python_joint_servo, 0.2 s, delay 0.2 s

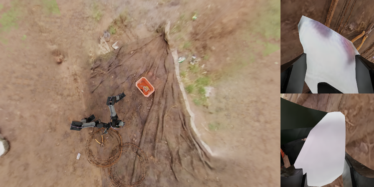R joints 45 101 34 48 9 59, 317 9 200, 78 55 -31, 12 -61 -79, 35. L joints -36 102 64 -15 -2 -81, 344 25 192, 50 -33 -80, 55 -59 59, 63. Camera 384 466 1497, -16 12 -98, 61 79 0
right.servo_j([0.781, 1.760, 0.597, 0.842, 0.155, 1.027])
right.gripper.move(0.035)
left.servo_j([-0.626, 1.779, 1.116, -0.268, -0.029, -1.417])
left.gripper.move(0.063)

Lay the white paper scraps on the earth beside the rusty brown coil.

right.servo_j([0.779, 1.759, 0.600, 0.855, 0.159, 1.029])
right.gripper.move(0.000)
left.servo_j([-0.627, 1.749, 1.109, -0.280, -0.027, -1.421])
left.gripper.move(0.078)
